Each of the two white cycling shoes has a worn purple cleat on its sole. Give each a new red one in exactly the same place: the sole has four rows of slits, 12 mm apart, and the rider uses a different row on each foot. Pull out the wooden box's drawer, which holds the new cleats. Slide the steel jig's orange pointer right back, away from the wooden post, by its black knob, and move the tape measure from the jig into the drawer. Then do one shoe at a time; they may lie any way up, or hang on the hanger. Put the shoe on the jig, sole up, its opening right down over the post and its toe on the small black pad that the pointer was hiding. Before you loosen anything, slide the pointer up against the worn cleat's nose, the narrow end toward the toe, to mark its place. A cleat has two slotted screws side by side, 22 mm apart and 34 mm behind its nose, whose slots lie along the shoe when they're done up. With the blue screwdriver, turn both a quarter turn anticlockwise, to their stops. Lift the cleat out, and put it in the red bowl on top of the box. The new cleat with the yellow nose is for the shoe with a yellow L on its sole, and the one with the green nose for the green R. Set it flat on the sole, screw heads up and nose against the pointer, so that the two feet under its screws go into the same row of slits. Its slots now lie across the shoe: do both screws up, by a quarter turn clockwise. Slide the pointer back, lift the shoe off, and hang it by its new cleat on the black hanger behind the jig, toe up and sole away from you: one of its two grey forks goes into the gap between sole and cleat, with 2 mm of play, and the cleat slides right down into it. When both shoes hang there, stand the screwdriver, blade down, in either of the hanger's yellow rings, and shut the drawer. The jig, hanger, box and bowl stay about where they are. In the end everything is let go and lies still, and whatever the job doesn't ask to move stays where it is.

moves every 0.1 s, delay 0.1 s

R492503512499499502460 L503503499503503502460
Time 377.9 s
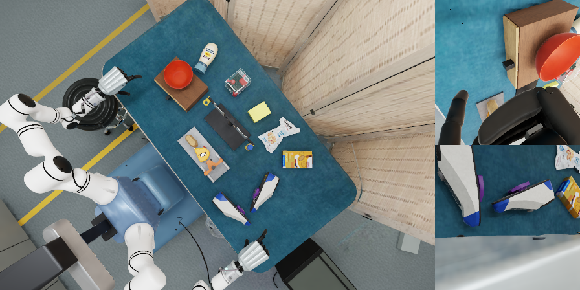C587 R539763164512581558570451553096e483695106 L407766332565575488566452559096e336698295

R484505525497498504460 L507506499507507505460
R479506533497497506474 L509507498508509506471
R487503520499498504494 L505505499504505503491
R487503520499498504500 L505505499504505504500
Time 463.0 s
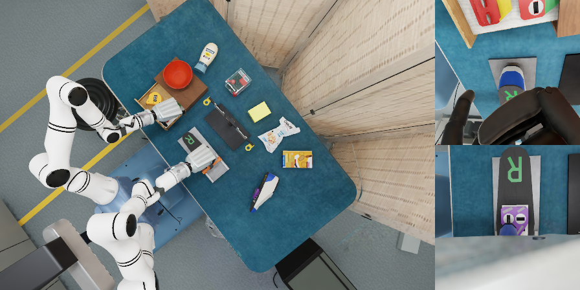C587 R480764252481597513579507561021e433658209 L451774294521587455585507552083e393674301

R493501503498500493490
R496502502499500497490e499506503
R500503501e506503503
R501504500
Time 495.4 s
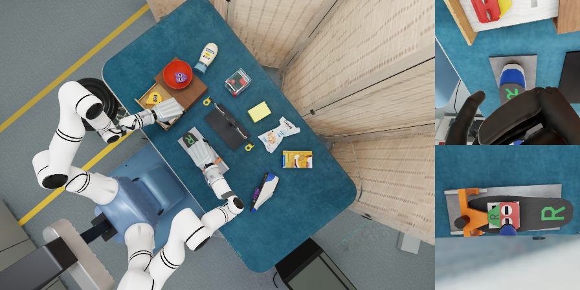C587 R482764256485599492441497581021e482673199 L452773294521586453585508552056e407669291

R498503500
R499504500
R500504500
R500504500
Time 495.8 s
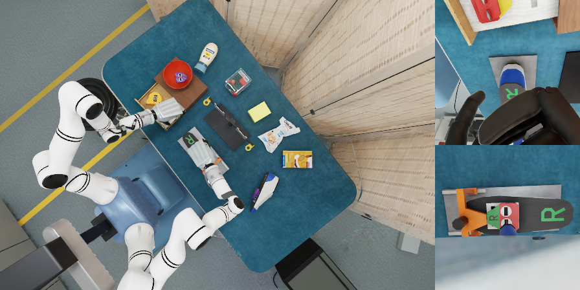C587 R482766256485599493441497581021e483674199 L452773294521586453585508552056e407669291

R500502500
hold
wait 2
R499501499499509500490
R499501499499517500490
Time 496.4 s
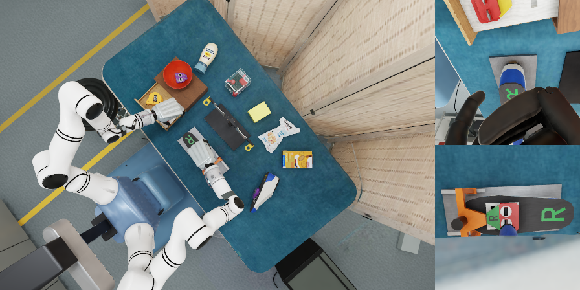C587 R482766256485599494443496582021e483674199 L452773294521586453585508552056e407669291

R499501498499521501490
R499501498499521501490
R499501498499521501490
R498501498499521501490
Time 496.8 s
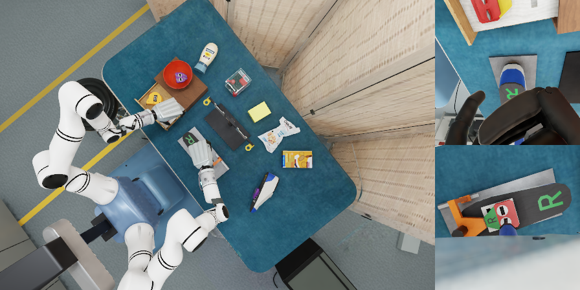C587 R483766256484599499467496594021e479669200 L452773294521586453585508552056e407669291

R498501497499521501490
R498501497499521502490
R497501498499521502490
R496501498499520501490
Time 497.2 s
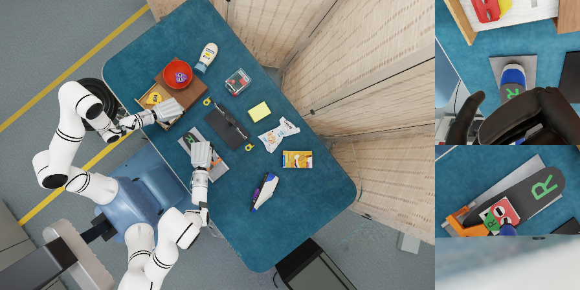C587 R483766256484599504497496600021e474666202 L452773294521586453585508552056e407669291

R496501498499520501490
R496501499500520501490
R496501499500520501490e479501510
R496501499499520500490e478500508
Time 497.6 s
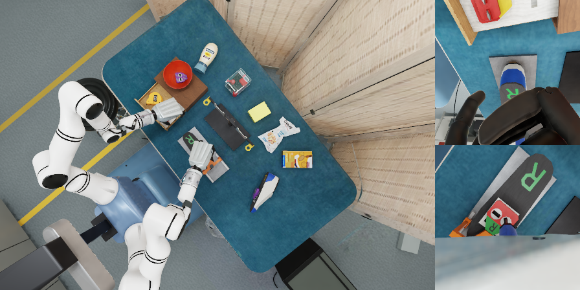C587 R483766256485599508527496596021e465666207 L452773294521586453585508552056e407669291

R496501499500520501490
R496501500500520501490
R497501500500520500490
R497501501500520501490
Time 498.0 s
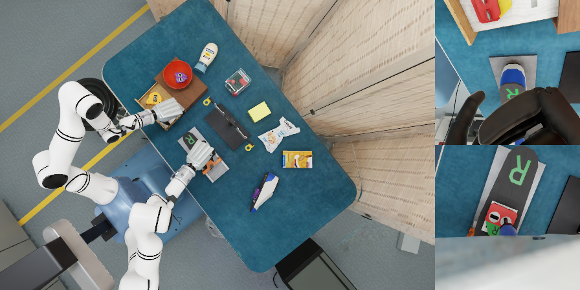C587 R483766256488599512554496584021e456666211 L452773294521586453585508552056e407669291

R497501501500520501490
R498500501500520501490
R498501501500520501490
R498500501501520501490
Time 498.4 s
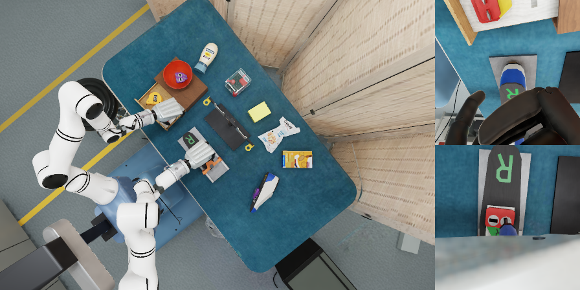C587 R483766256492599514576497565021e448668213 L452773294521586453585508552056e407669291

R498500500501521500490
R498501500501521500490
R499501501501512500490e499512503
R499501501501504501490e503505501
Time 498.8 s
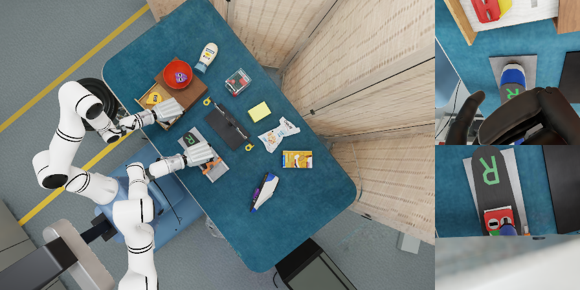C587 R482766256496599516590496543021e444672215 L452773294521586453585508552056e407669291

hold
hold
hold
R500499499500494500490
R499497499500487500490
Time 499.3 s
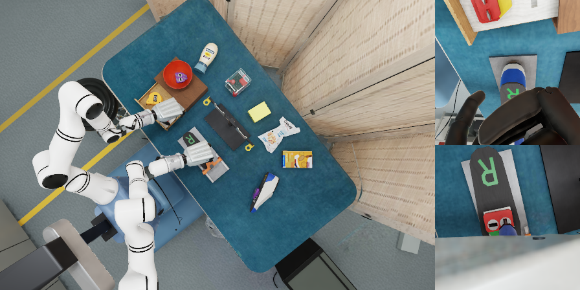C587 R482766256496598517590496542021e444673215 L452773294521586453585508552056e407669291

R499492499499488500490
R499486499499494500490
R497487497500490499490
R492491495500483499490
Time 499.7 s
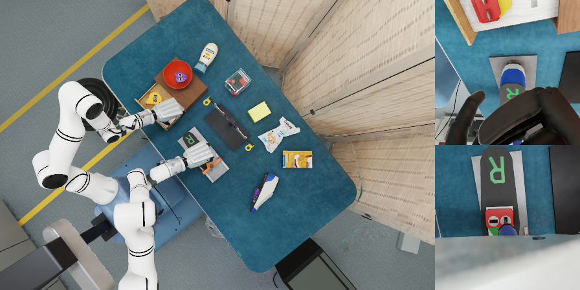C587 R481764255493598516584497554021e446667213 L452773294521586453585508552056e407669291

R491496491498480499490
R493496492498480499490e514490494
R495497494498480499490e519492494
R498497496498480499490
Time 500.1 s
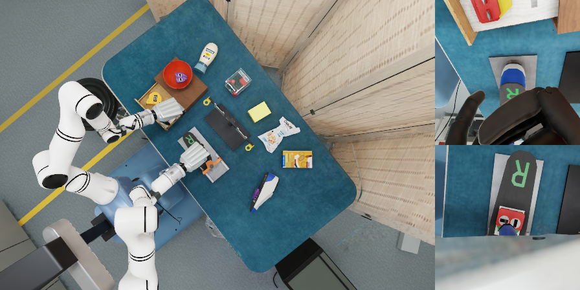C587 R477763253489599512566499575021e450663211 L452773294521586453585508552056e407669291

R500497499497480499490
R501498500497481499490
R501499501497481499490
R501499501497481498490
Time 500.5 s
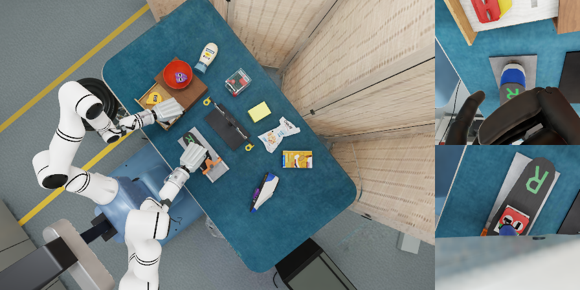C587 R476763253487599504542502591021e458660207 L452773294521586453585508552056e407669291

R501499501497481498490
R500499502496481498490
R500499502496481497490
R500498504497482497490
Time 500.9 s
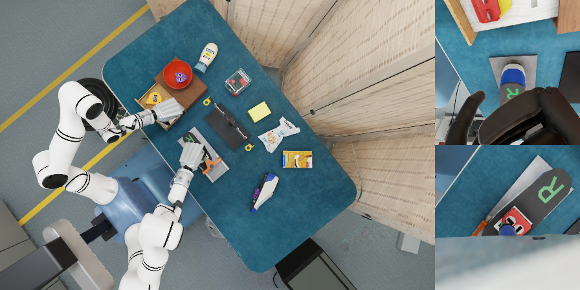C587 R475763253489599495516507599021e466658203 L452773294521586453585508552056e407669291

R500498503496482496490
R500499503496482495490
R499499503496481495490
R498499503496481494490e514496487
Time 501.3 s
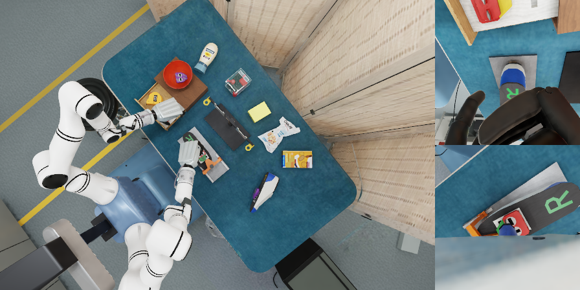C587 R474764253496599486489513599021e472655198 L452773294521586453585508552056e407669291

R498499503497482494490
R496499503497482494490
R496500502497482493490
R496500502498482492490
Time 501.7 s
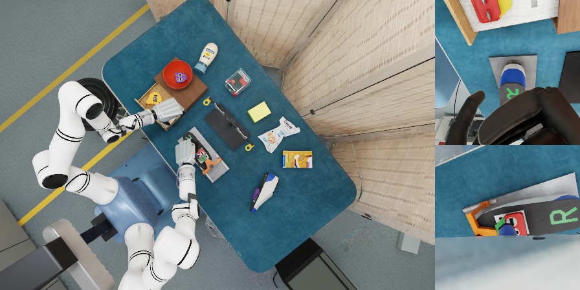C587 R472765254509598480465521591021e476654194 L452773294521586453585508552056e407669291

R498499501499490495490
R497500501499490496490
R495500501498485494490
R497499502499489495490
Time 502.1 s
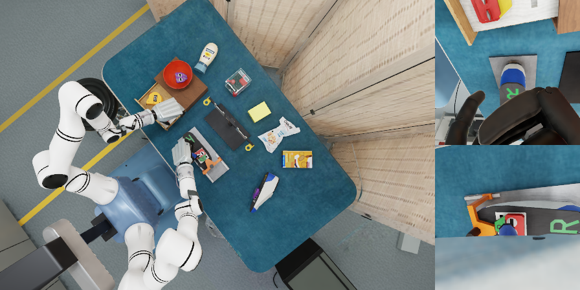C587 R470766253519596480451528583021e477654192 L452773294521586453585508552056e407669291

R501498503500496498490
R501498502
R501498502
R500498502
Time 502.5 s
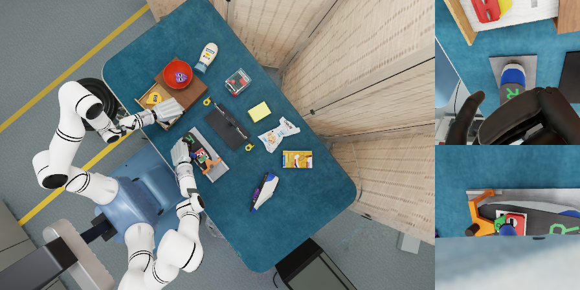C587 R470766253523595479447530579021e478654192 L452773294521586453585508552056e407669291

R500498502
R500498502
R500498501
hold
hold
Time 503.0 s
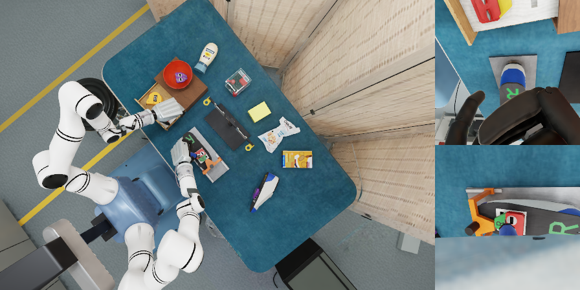C587 R470765254524595480447530579021e478654191 L452773294521586453585508552056e407669291

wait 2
R501499500503503503490
R502499501505505507490
R503500499505507510490
R504499499506507509490
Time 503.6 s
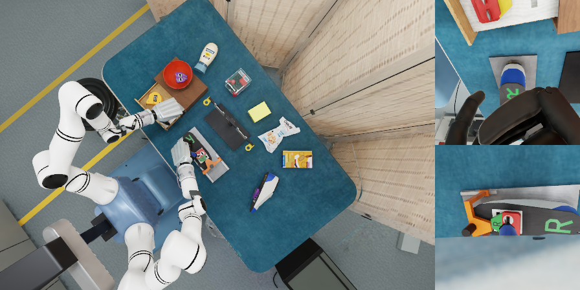C587 R470765254517597484448522583021e481656190 L452773294521586453585508552056e407669291

R507499498506504513490
R511500495506502517490
R514500497504501508490
R512500498504500507490
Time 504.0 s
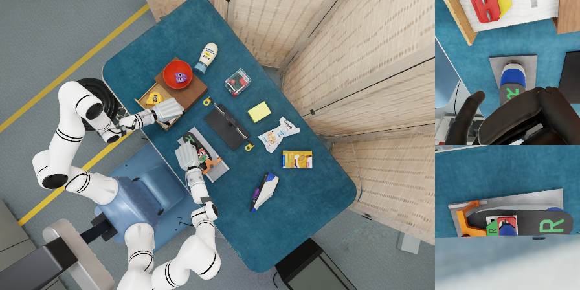C587 R473765253498600491450506587021e490662184 L452773294521586453585508552056e407669291

R508499498504499510490
R512502497504500509490
R508502498503500506490
R504503498
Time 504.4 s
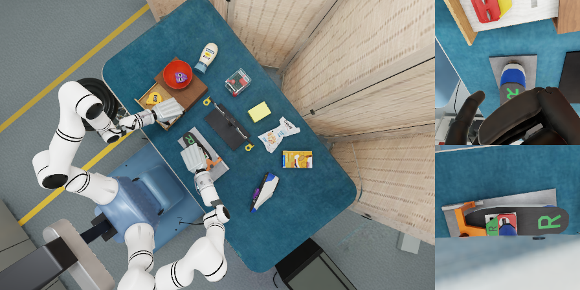C587 R476764252485599497450495586021e494667180 L452773294521586453585508552056e407669291

R501504499
R500505499
R500506499
R500506500
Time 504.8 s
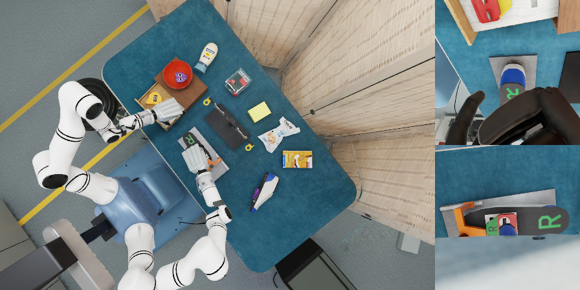C587 R477765252484599498450494586021e495669180 L452773294521586453585508552057e407669291

R500506500
R501504500
R500502499
hold
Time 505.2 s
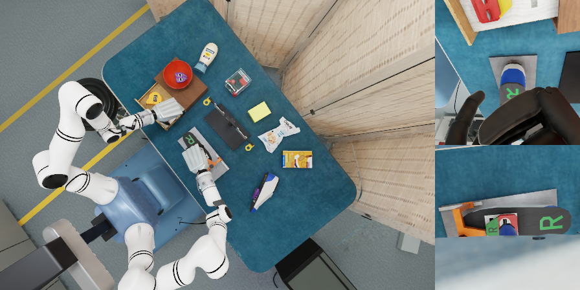C587 R477766252484599498450494586021e495670180 L452773294521586453585508552057e407669291

hold
hold
R500501500500509500490
R500501500500517500490
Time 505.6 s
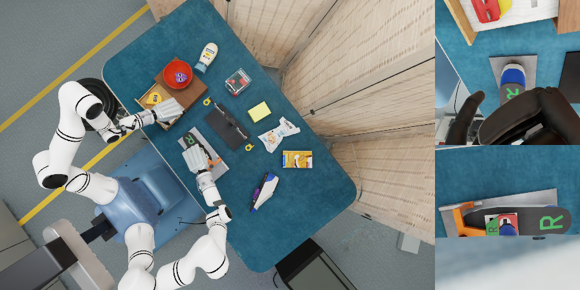C587 R477766252485599499451494587021e496670180 L452773294521586453585508552057e407669291

R498501497498521503490
R497501497498521503490
R496501497499521502490
R495501498500521502490
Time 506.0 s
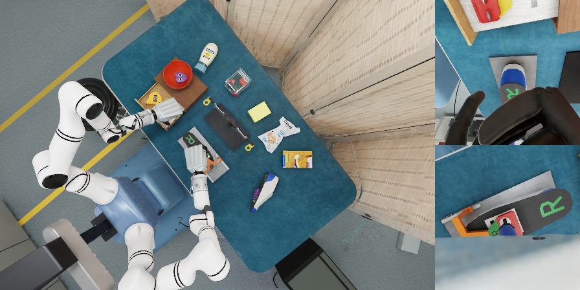C587 R478766252486599503478494597021e496671180 L452773294521586453585508552057e407669291

R495502498500521503490
R495502499499520502490
R495501499499520502490
R495501499500520501490
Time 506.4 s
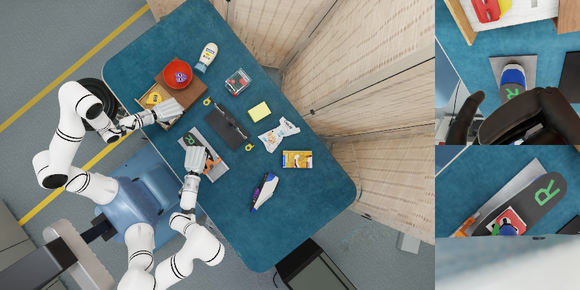C587 R478766252486599507508494599021e492674188 L452773294521586453585508552057e407669291

R495502499500520501490
R495502499500519501490
R496501500500519500490
R497501500500520500490
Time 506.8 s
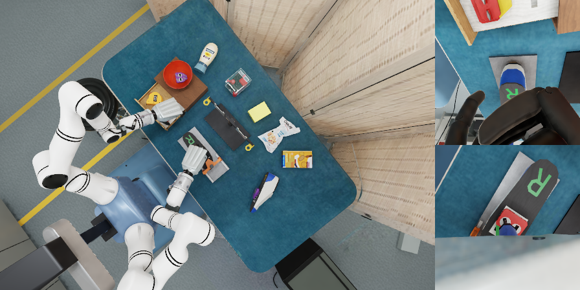C587 R477766252488599511537494593021e485681198 L452773294521586453585508552057e407669291

R497501500500520500490e481520517
R497501501500520500490e481520514
R498501501500521501490
R498501500500521501490
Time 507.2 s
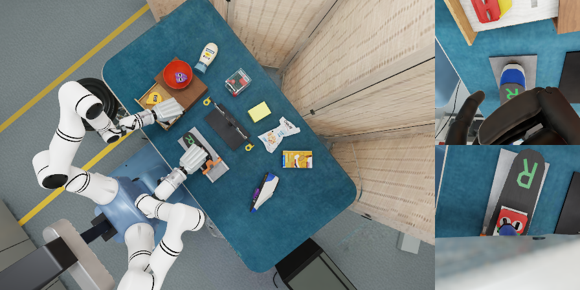C587 R477766252492599514562494578021e477688205 L452773294521586453585508552057e407669291

R499501500500520500490
R499501500500520500490
R499501500500521500490
R499501500500521500490
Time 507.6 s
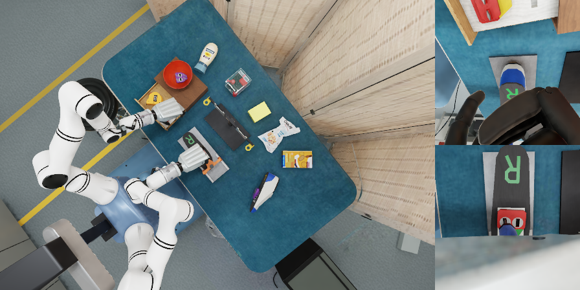C587 R477766252496599516582494557021e468693210 L452773294521586453585508552057e407669291

R499501500500521500490e470502510
R499501500500521500490e469499510
R499501500499512500490
R500501500500504500490
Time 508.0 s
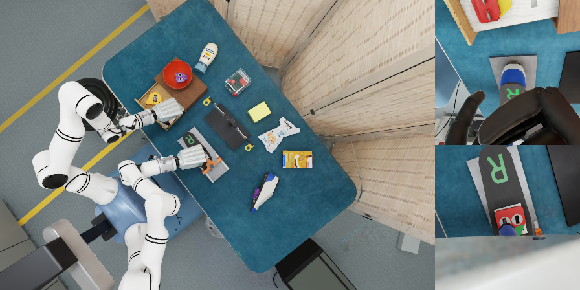C587 R477766252501599516594494533021e458694214 L452773294521586453585508552057e407669291

hold
hold
hold
R501499499500494500490
R501498499500487500490
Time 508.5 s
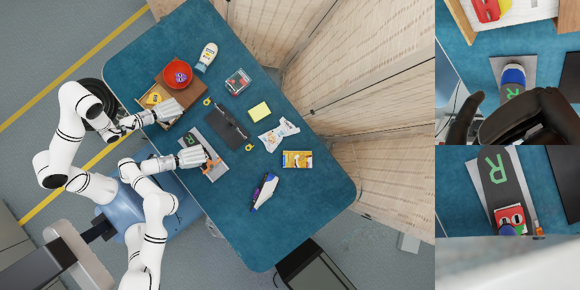C587 R477766252501599516594494533021e457694214 L452773294521586453585508552057e407669291

R501492500500490500490
R501486500500496500490
R516485501501497502490e518477494
R530488501502495504490e533473487
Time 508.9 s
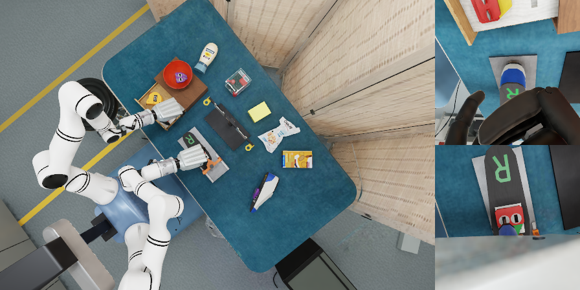C587 R478764252498599517590494543021e463690212 L452773294521586453585508552057e407669291

R537489500502495503490
R536490501503494504490
R536491502504493504490
R537491501504494504490
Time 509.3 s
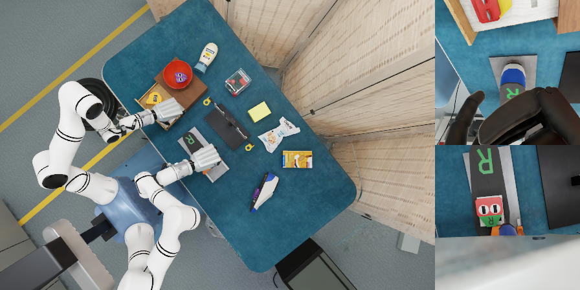C587 R491760252491598520587498549021e477681205 L452773294521586453585508552057e407669291

R536493501504494504490
R537493503506494505490
R537494502506494505490
R537495502505494504490
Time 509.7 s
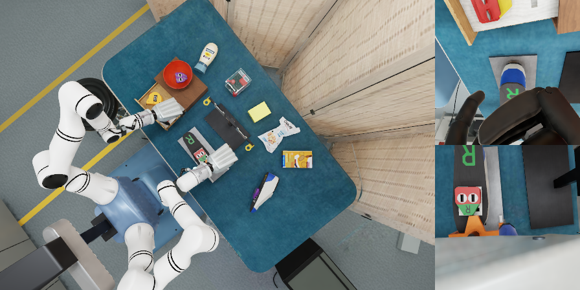C587 R505758253483595526582500557021e490676191 L452773294521586453585508552057e407669291

R537496503505494504490
R537496504506495504490
R539497505504496503490
R538499505502497503490
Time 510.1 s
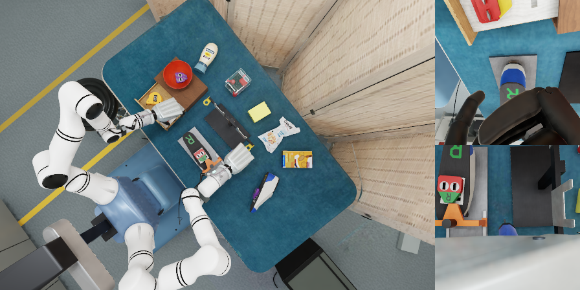C587 R520757254475592531578500563021e498674177 L452773294521586453585508552057e407669291

R535498505502498502490
R523498503
R518499503501498500490
R517500504e503504494
